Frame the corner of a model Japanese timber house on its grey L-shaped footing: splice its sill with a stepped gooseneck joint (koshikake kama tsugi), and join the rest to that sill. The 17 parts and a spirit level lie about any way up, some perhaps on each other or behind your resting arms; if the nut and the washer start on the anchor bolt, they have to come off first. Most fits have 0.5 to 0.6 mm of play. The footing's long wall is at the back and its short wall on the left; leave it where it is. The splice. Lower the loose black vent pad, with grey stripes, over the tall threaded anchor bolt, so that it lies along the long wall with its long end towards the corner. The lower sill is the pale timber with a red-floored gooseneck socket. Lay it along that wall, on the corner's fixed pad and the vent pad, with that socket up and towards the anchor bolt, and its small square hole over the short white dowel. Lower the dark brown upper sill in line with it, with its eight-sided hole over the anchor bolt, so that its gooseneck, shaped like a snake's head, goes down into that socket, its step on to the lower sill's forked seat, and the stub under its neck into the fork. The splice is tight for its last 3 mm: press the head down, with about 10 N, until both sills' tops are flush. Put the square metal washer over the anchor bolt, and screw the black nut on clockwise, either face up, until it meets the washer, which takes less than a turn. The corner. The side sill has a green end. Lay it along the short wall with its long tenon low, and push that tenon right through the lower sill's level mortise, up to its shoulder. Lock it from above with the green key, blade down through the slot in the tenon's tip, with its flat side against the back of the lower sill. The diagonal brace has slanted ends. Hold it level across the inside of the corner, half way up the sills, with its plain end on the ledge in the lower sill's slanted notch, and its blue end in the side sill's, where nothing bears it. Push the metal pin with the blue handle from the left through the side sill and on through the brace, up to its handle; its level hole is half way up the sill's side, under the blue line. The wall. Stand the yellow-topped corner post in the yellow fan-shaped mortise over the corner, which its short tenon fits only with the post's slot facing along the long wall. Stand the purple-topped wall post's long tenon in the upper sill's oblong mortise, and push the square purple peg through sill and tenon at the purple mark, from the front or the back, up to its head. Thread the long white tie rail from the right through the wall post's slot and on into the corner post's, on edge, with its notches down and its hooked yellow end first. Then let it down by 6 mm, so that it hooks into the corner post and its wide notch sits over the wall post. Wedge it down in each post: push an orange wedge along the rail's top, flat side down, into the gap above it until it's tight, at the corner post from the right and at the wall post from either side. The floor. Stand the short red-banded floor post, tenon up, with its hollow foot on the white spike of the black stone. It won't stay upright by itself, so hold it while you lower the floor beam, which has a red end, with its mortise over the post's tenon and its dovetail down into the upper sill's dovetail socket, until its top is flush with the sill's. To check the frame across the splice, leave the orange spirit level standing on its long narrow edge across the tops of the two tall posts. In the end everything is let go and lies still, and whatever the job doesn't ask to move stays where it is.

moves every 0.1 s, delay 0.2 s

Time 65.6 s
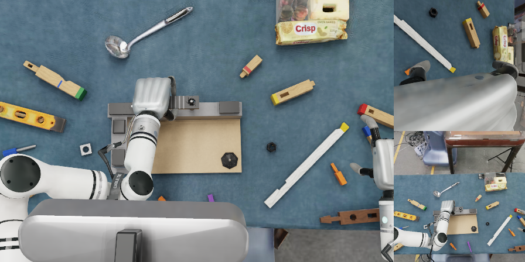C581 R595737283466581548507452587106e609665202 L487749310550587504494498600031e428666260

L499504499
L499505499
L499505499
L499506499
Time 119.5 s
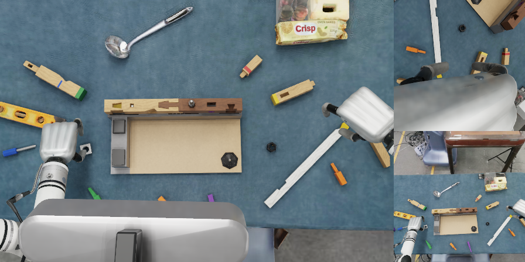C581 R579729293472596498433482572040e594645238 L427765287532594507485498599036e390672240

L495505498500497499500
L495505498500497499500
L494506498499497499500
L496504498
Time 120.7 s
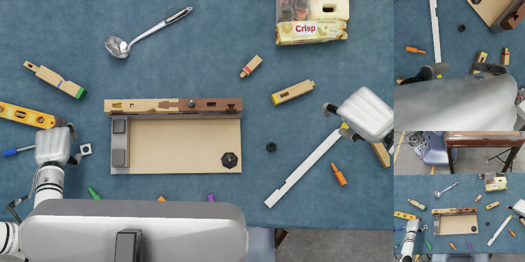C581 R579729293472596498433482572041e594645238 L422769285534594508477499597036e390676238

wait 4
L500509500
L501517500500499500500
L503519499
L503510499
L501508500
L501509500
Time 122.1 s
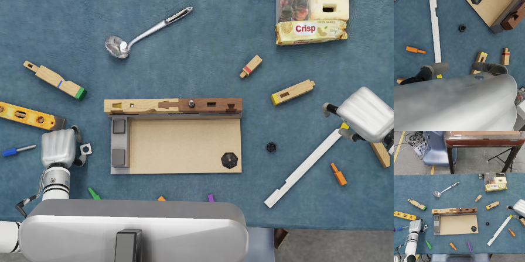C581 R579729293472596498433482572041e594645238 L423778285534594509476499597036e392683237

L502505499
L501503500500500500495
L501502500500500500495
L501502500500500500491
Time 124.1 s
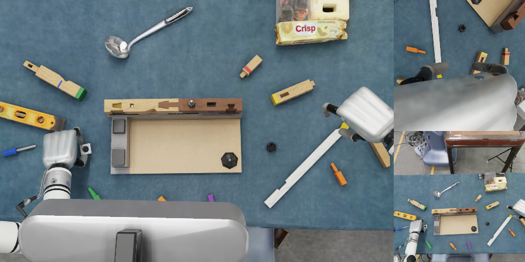C581 R579729293472596498433482572041e594645238 L426773285535593508478500597027e391680238

L535462529510511491490
L538462529510511491490
L538462530510511491490
L539462530510512491490
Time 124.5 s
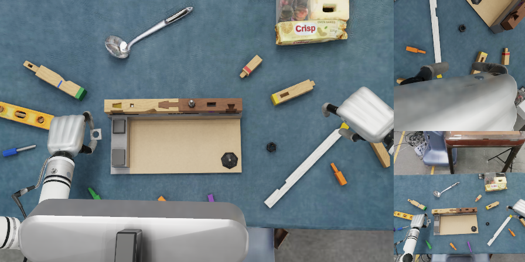C581 R579729293472596498433482572041e594645238 L436760294545589512488492599027e390673240

L538463527510513492490
L540463523509514492490
L543464515507516493490
L545463510507517494490
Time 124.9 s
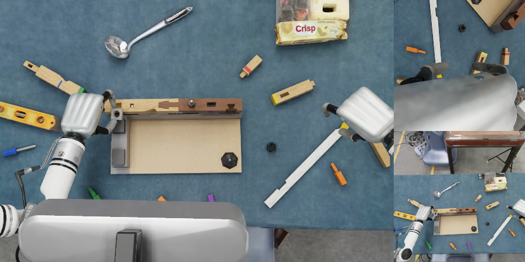C581 R579729293472596498433482572041e594645238 L452747304558580514504481598027e391667243

L546464507506518494490
L546465506506519495490
L540471503505518497490
L535477500504517499490
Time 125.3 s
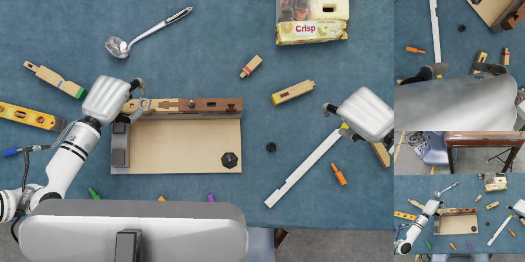C581 R579729293472596498433482572041e594645238 L473732307569572502528471592027e393661246

L524485499503512500490
L524487496502514501490
L529488492501518502490
L520490496503512503490
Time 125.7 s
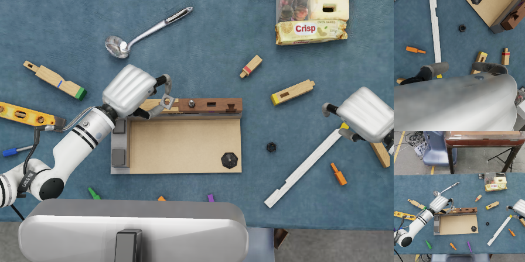C581 R579729293472596498433482572041e594645238 L485726305569571488545470584027e396657248

L517494497503511504490
L521495494500515505490
L521500497502518510490
L514507500504517513490
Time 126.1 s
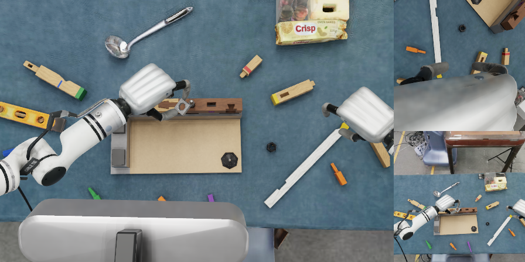C581 R579729293472596498433482572041e594645238 L493724303564573477560472575027e400654250

L507517505505514515490
L505522509505513516490
L502524512504509514490
L500521514506506511490
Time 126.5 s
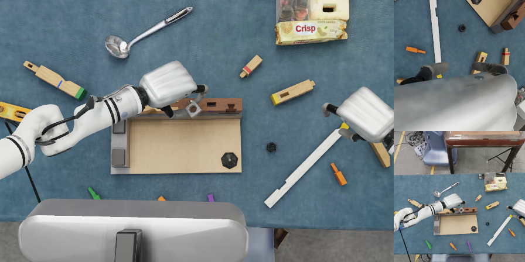C581 R579729293472596498433482572041e594645238 L498730304542584466579485559027e412648256

L499519512504503508490
L500515509503502507490
L500511507502502506490
L501508506501502504490
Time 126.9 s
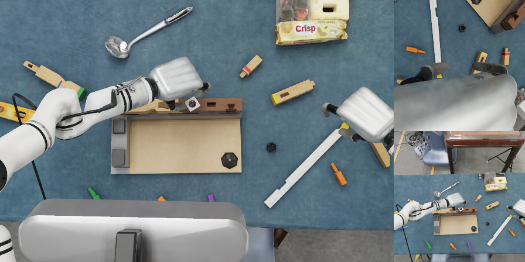C581 R579729293472596498433482572041e594645238 L497738309528591469583493555027e422649259

L501506505502502503490
L502505503502502502490
L501504503
L501504503501501502490
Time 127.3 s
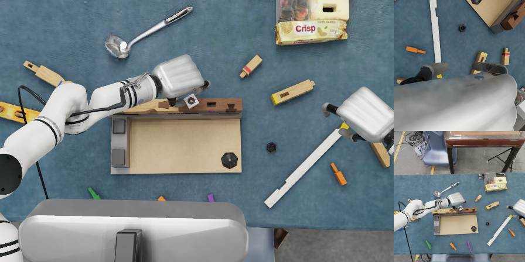C581 R579729293472596498433482572041e594645238 L497741311523592470584496554027e426650260

L502504503501502503490
L502502501
L501501501
L502500500
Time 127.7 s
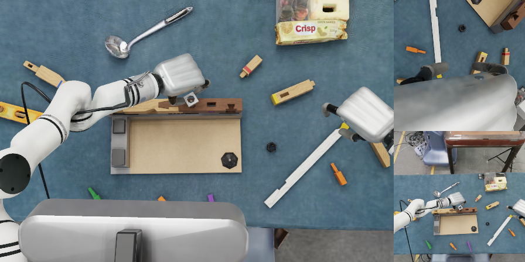C581 R579729293472596498433482572041e594645238 L496743313520593470585499553027e428651260

L502500500
L503499499
L502499499
L502498499
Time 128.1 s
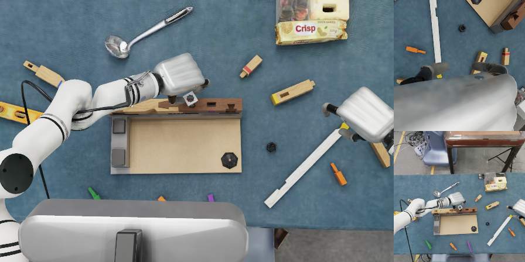C581 R579729293472596498433482572041e594645238 L496744313519594471585499553027e429651261

L502498499
L502499499
hold
hold
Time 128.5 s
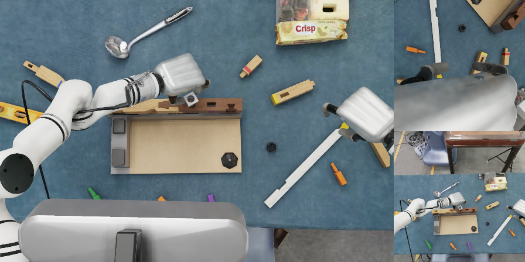C581 R579729293472596498433482572041e594645238 L497744313519594470585499552027e429651261

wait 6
L499501499501499500490
L498502498
L497504499
L497504501
L498506501
L499508501
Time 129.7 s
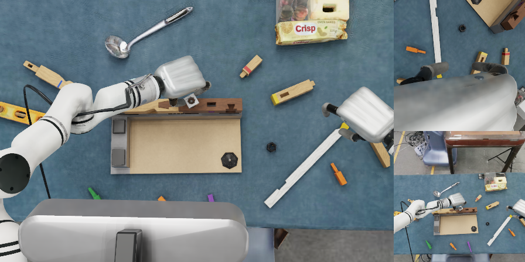C581 R579729293472596498433482572041e594645238 L497745312519594472585498552027e428652260

L499507501
L499506500
L499507501
L499506501
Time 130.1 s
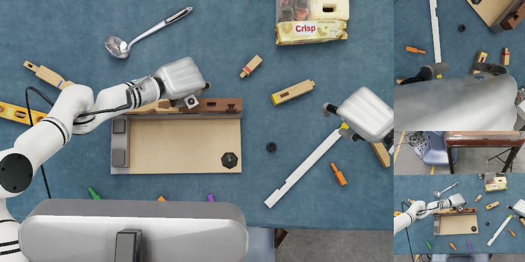C581 R579729293472596498433482572041e594645238 L497747312519594472585498552027e428654261

L499504500
L498503500
L498504500
L499504501
